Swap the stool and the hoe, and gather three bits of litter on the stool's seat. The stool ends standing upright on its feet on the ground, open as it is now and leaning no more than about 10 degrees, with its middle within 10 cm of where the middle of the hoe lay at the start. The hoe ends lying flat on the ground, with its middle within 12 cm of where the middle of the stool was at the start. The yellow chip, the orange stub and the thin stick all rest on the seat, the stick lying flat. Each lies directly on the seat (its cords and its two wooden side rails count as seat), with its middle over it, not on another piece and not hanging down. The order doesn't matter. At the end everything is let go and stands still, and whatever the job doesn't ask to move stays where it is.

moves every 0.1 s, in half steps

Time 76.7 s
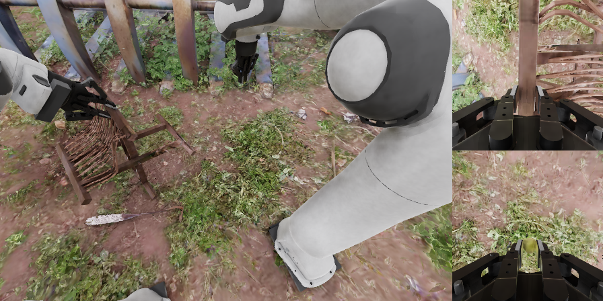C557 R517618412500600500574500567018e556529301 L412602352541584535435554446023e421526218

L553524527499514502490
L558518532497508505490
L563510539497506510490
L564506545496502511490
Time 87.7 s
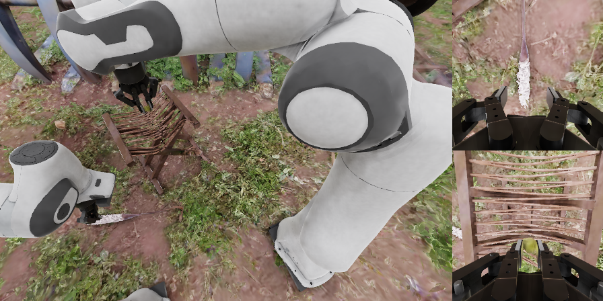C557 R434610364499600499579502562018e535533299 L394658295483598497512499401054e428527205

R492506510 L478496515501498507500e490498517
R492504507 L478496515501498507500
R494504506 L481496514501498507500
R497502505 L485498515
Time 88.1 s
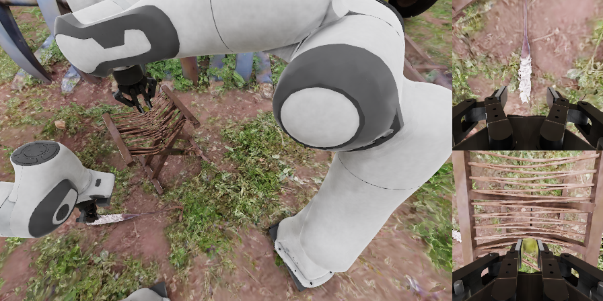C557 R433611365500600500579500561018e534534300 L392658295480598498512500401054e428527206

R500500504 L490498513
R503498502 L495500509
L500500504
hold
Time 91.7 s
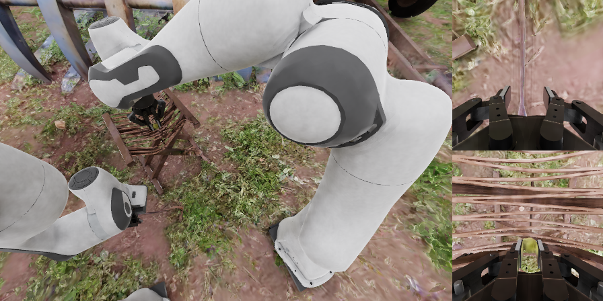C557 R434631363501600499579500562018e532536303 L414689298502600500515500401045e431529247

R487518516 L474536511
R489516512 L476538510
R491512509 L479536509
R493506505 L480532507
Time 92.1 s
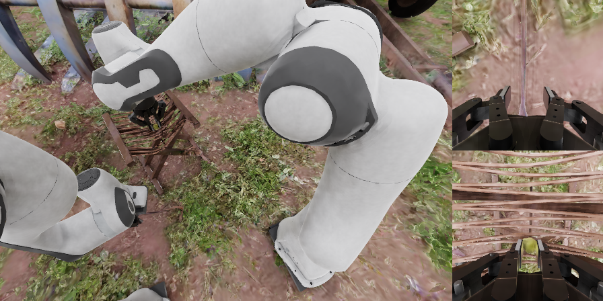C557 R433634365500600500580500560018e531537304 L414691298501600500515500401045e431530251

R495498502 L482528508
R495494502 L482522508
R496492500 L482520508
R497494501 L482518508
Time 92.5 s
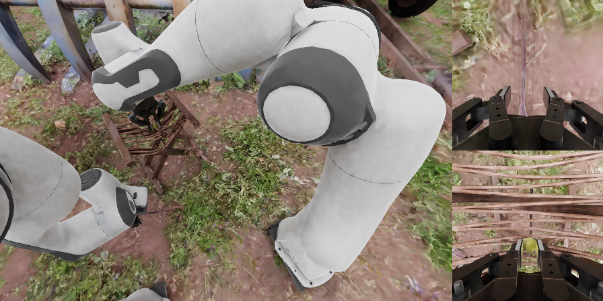C557 R433634365499600500580501560018e531537304 L413692298501600500515500401045e431531253

L482518508
R501500498499500497518 L485518506499502502460
R503502499499500497518 L489516503499502502460
R503502499499500497518 L495512502499502502460
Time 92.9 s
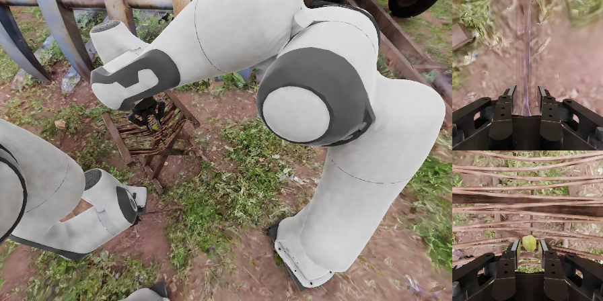C557 R432634365500600500580500560031e530537304 L411694299500600500514500401021e431533256

R503500499498500499510 L499504502500500500471
L502498501500500500487
R500500500 L500500500
hold
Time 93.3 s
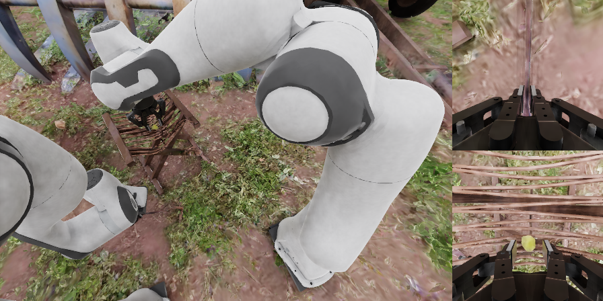C557 R433634366500600500580500560036e530537304 L411695299500600500514500401008e430533257

hold
L500500500500500500514
R499500497 L500500500500500500492
R500500496 L500500500500500500492
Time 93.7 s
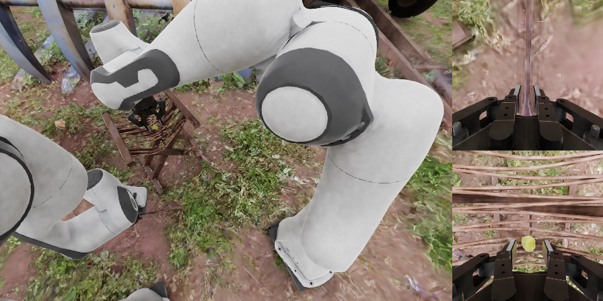C557 R433634366500600500580500560036e530537304 L411695299499600500514500401014e430533258

R500500496 L500500500500500500483
L500498500500500500489
L501498498500500500492
L501498498500500500492
L501498498500500500492
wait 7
R501470498 L497468498
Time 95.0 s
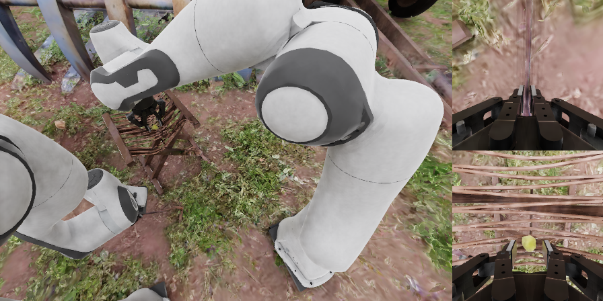C557 R433634365500600500580500560036e530537304 L410695299499600500513500401008e430533257

R501442498 L492440498
R516400504 L461416504
R531366510 L442396509503496495492
R555378521 L431412512505494491492
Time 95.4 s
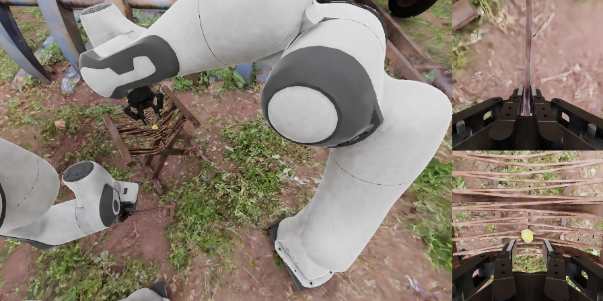C557 R434623366501600500580499560036e532536302 L401687300496600498512498401008e429530250

R577406531503500504500 L426438518508494490492
R592440537 L423464524507498492492
R578470529 L442484518
R582490525499500502500 L437494518
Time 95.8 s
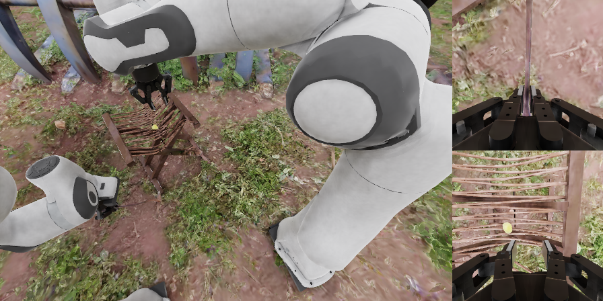C557 R443613372500600502581499559036e539532299 L390681303499600502514502401008e425528243

R588498523 L427500521
R596498526 L411502524
R581496520502498505500 L425504520
R583492523503498506500 L424504522
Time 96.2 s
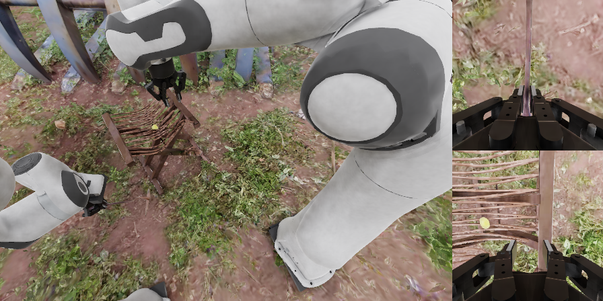C557 R454613377501600501582498558036e543530298 L379681305499600502514502401008e424530248

R585492524503498506500 L425504525
R595494527503498506500 L416504529
R578494520503498506500 L431504526
R581496522503500506500 L426504526
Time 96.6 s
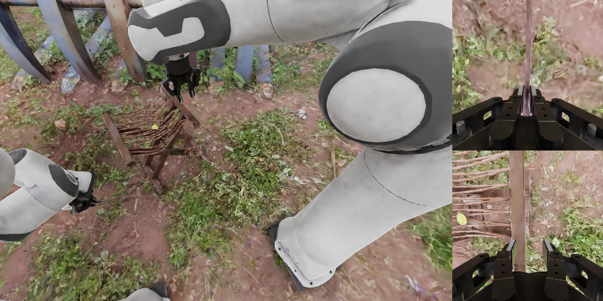C557 R466613381501600502582498557036e548529295 L367681307498600501514501401008e423533255

R583498523503498506500 L425504527
R590500527503498506500 L416504531
R575498521502498508500 L433502527
R578500520504498509500 L427504528
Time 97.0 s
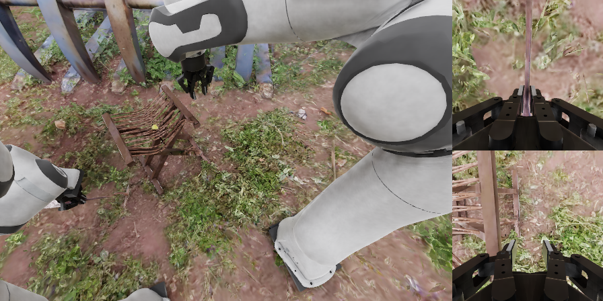C557 R476614386501600502583498556036e551527294 L356681310498600501513501401008e419536260

R582500520505498507500 L424504529
R590502523505498507500 L414504532
R575502517503498506500 L430504527
R579502519503498506500 L424504529
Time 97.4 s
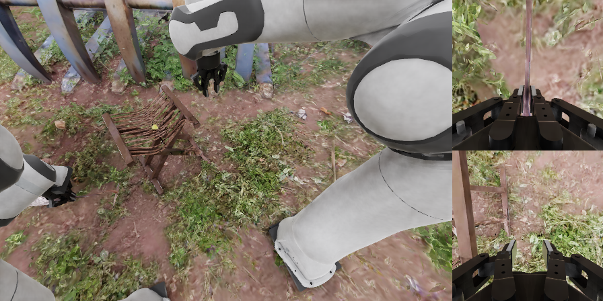C557 R487615390500600503583499556036e555527292 L344682312498600500513500401008e415540265

R582504518505498507500 L424504531
R589506522505498507500 L414504535
R574504516505498507500 L431502530
R578506516503500506500 L434516528
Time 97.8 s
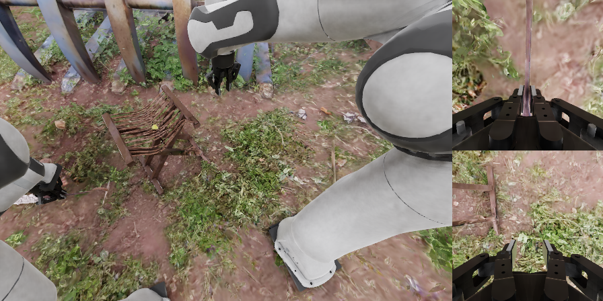C557 R499617395499600504583499555036e557526291 L333682315498600500513500401008e411544269

R580508517505500507500 L439530528
R589510522506498506500 L439542528
R572508515506498506500 L450536525
R576508515506498506500 L466538520
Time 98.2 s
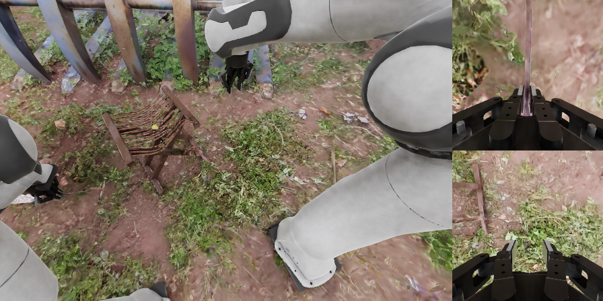C557 R509619399499600504584499554036e559526290 L325688317498600499513500401008e406550274

R579510514506498506500 L484538516
R588512519506498506500 L494540515
R573508513504498505500 L497528514
R576510515504498505505 L495524513
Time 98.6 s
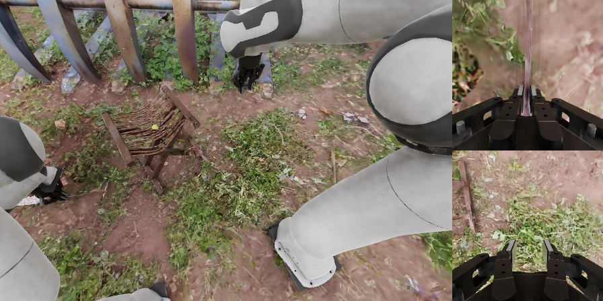C557 R521621402498600505585499553036e561526290 L325694317499600498513498401008e403555277

R578512516506498506505 L490520513
R585516520506498506505 L490520513
R570512514506498506500 L490514513
R574514516506498506500 L490508513
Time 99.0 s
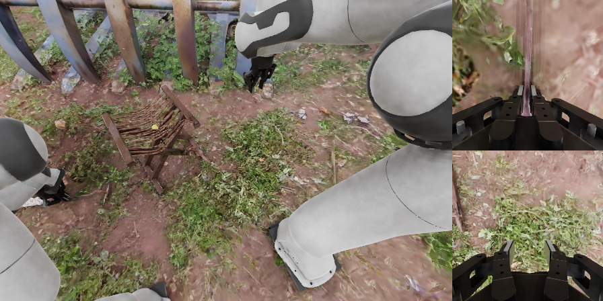C557 R532624406498600506585499552041e563526291 L325697317500600498513498401008e402557278

R574516518506498506500 L490500513
R582518520505498507500 L490498513
R568516517503498506500 L491496511
R571520521504498505500 L491496511504498500540
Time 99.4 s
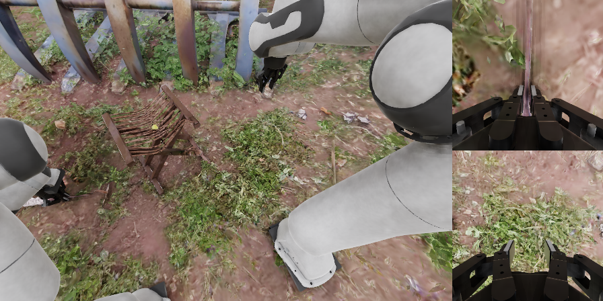C557 R543625408496600507586499552041e564526291 L325698318500600499513499401008e401557278

R572524526504498505500 L492498510504498500540
R580528533504498505500 L496498507503500499540
R567526528 L500500504501500498530
R572528531 L503502499500500500517
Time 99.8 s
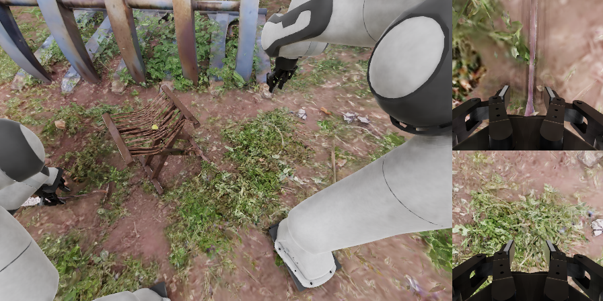C557 R553628411495600508586500551041e565526293 L323697319499600501514501401048e400557278

R575528534505500503500 L506504497
R582528541505500503500 L506502497
R569522536 L505502496
R574522539503498502505 L503484495
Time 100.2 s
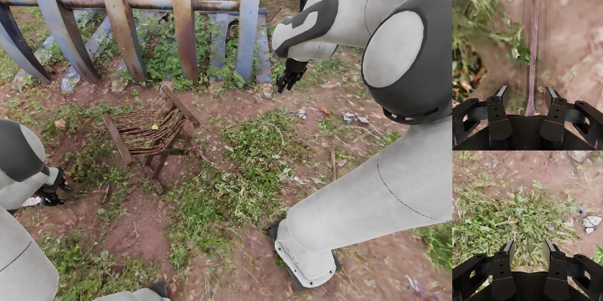C557 R564631413494599509586500550041e566527296 L324697319499600501514501401050e401557278

R577522543506498501505 L501464494
R586524547506498501505 L501446494
R573522542 L501444494
R577524543 L496422491497500501500
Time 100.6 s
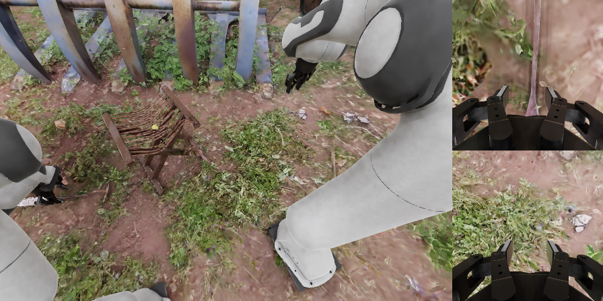C557 R574634417494599510587500550046e566528300 L322694320498600502514502401050e401555276

R580524545504500500500 L491408488495502504500
R590526548 L485394485494500506500
R575522542 L494410485494498506500
R580522542 L486414483493498508500
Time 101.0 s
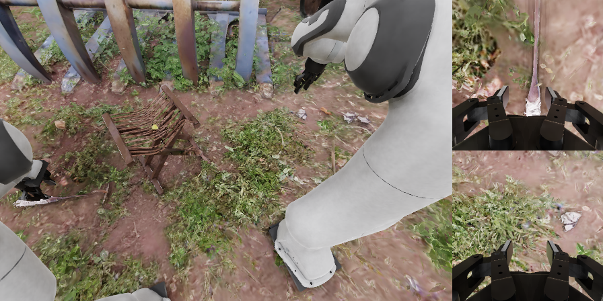C557 R585637420493599511587500549046e566530306 L317682320495600502512503401050e403551273

R581524543504498500500 L479418479491498511500
R590524548 L468416475492498514500
R578522541504500500500 L478430478493496512500
R584522542 L472426480493496512500
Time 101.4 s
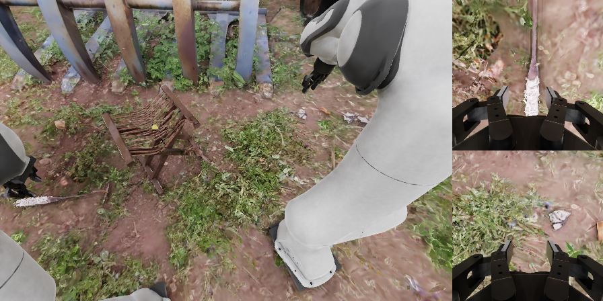C557 R595640424493599512588501548046e567532312 L311672319488599501511502401050e405547270

R586524543 L467422482492496514500
R594524545504498500500 L457414483493496517500
R579520539 L467428486495496513500
R584522538504500500505 L483448489495496509500
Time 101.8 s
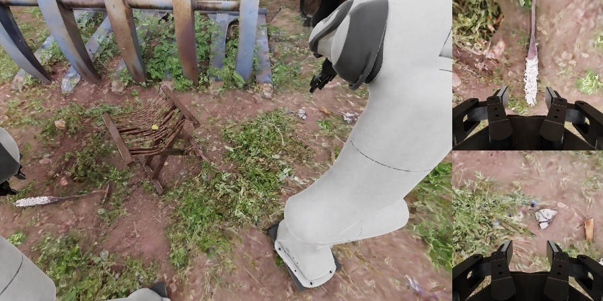C557 R606643428493599513588500547046e569536318 L305663318480598500510502401050e407545268

R586522539502500501505 L499470490495496504500
R593524542502498501505 L508484490495496502500
R578520536 L509488491496496500500
R582522538502498501500 L509488489496496500500
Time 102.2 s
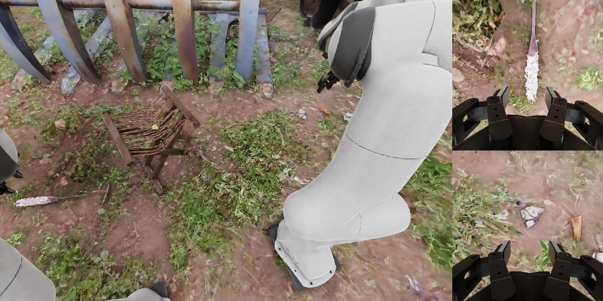C557 R617646432492599514589500546051e571540324 L304661318479598500510502401050e407545268

R583524539 L507488488496496500500
R591526541503498502500 L508488490496496500500
R578520536 L508490493
R579530539 L507492495
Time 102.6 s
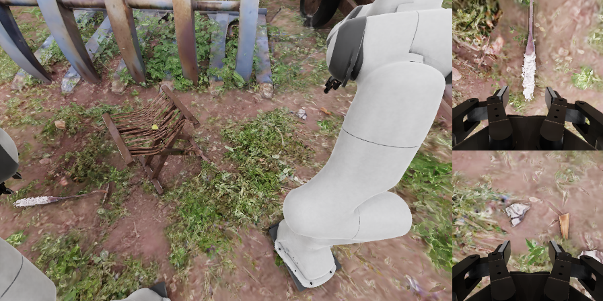C557 R628649435492599515589500546051e575545330 L304660317479598498512500401050e408544268

R577536543503498502500 L506496497
R581544547 L505500496
R567536540 L503502495
R567546540503498502500 L502504497
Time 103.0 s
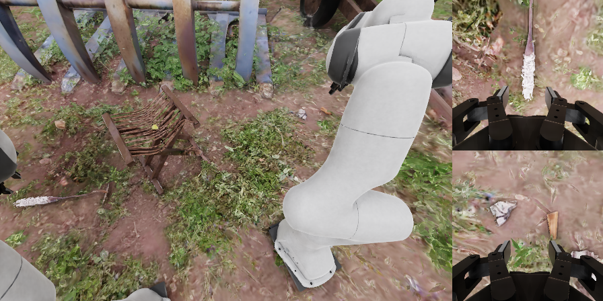C557 R638655439492599515589501545051e580552336 L305660317480598497512500401050e408544267

R564554542
R563560544505498503500
R556552540
R549550536
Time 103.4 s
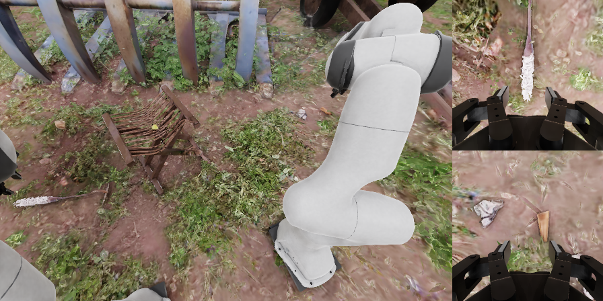C557 R644663443491598516590501544051e584560341 L305660316480598497512500401050e408544267

R539544533504498500500
R533538532
R528532527506498501500
R527526526506498501500
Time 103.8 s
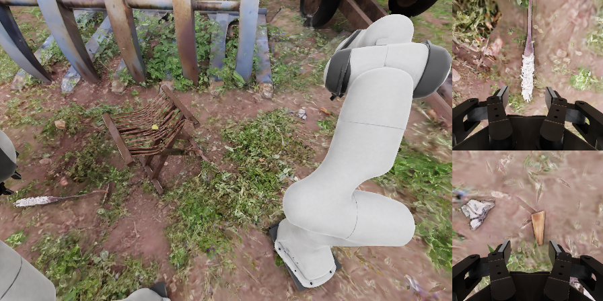C557 R647669445491598516590502543051e587565345 L305660316480598497512500401050e408544267

R526522523506498501500
R527518522507498499500
R525516521507496499500
R525514521507496499500
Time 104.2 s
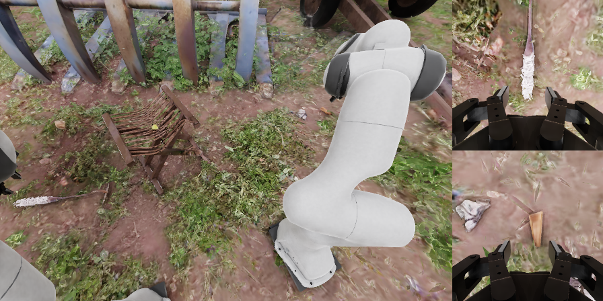C557 R648672446490598516590502543051e588568346 L305660316479598497512500401050e408544267

R525514521505496498500
R525510521505498498500
R522508519505498498500
R518504517505498498500
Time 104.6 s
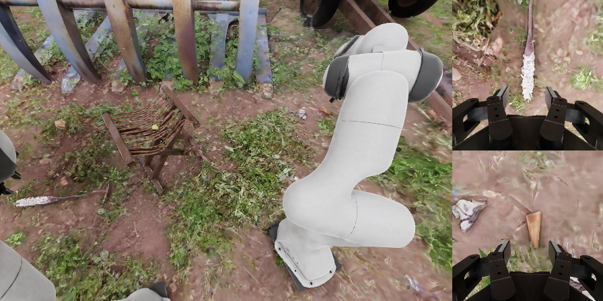C557 R649674447490598516590502543051e589570346 L305660316479598498512500401050e408544267

R517500514507498499500
R517498514507498499500e518508496
R517498514507498499500
R517498511
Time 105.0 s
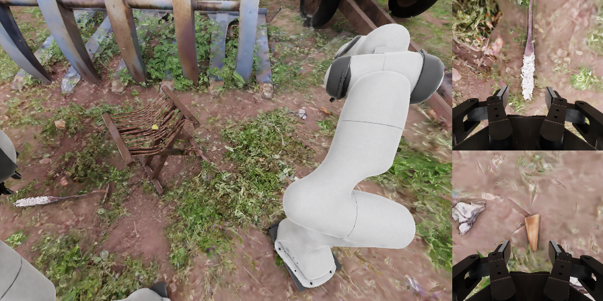C557 R650674448490598518590502543051e590571346 L305660317479598498512500401050e408544267

R515500506
R508502502
hold
R497502501
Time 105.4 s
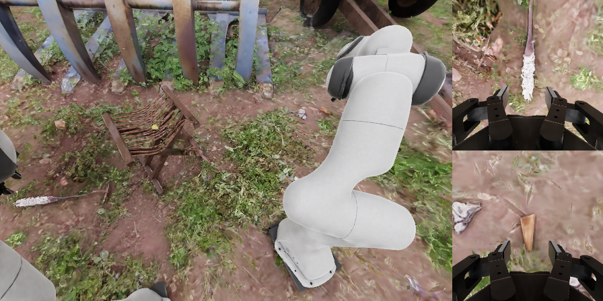C557 R652674449490598520590501544051e592571346 L305660317479598498512500401050e408544267

hold
hold
hold
R502498497
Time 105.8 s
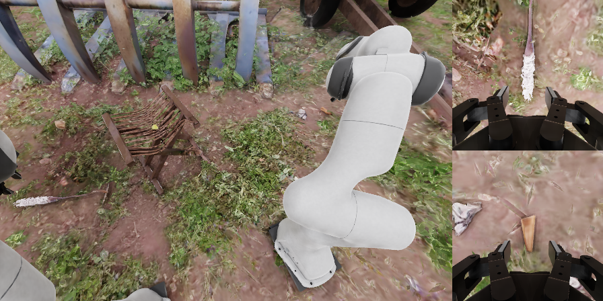C557 R651674449490598519590500544051e591571346 L305660317479598498512500401050e408544267

hold
hold
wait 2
R496522503
R492546510498500499500
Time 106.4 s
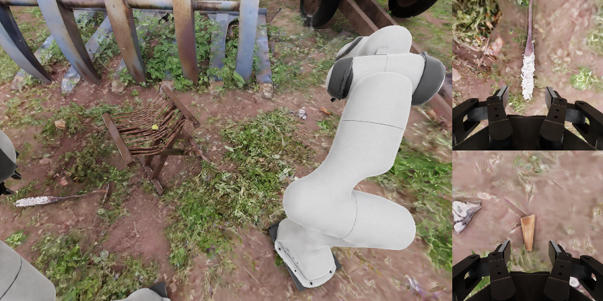C557 R652675449490598519589500545051e592572347 L305660316479598498512500401050e408544267

R490574515
R487592520500498500500
R487594523
R493570521
